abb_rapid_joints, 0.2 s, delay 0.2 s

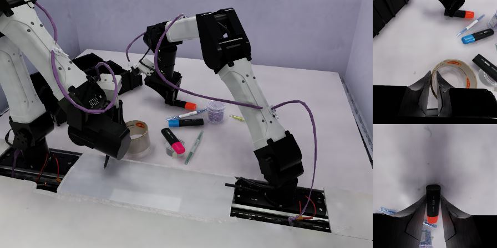R joints 46 139 119 -56 -1 -36, 363 42 19, 16 19 -97, 98 -15 13, 26. L joints -100 84 32 -52 -72 -106, 121 117 67, 95 -10 -30, -9 -100 3, 10. Camera -554 -204 571, 81 17 -57, 21 -98 0
T_ROB_R: MoveAbsJ [46.4,138.8,118.9,-55.8,-1.5,-36.1], vmax, fine, tool0;
T_ROB_R: g_MoveTo 25.5;
T_ROB_L: MoveAbsJ [-100.4,84.1,32.4,-51.6,-72.4,-105.7], vmax, fine, tool0;
T_ROB_L: g_MoveTo 10.0;

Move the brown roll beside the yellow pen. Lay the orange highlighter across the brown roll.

T_ROB_R: MoveAbsJ [44.5,124.5,122.2,-64.9,1.0,-19.4], vmax, fine, tool0;
T_ROB_R: g_MoveTo 0.0;
T_ROB_L: MoveAbsJ [-101.1,79.6,41.4,-65.5,-73.1,-105.6], vmax, fine, tool0;
T_ROB_L: g_MoveTo 0.0;
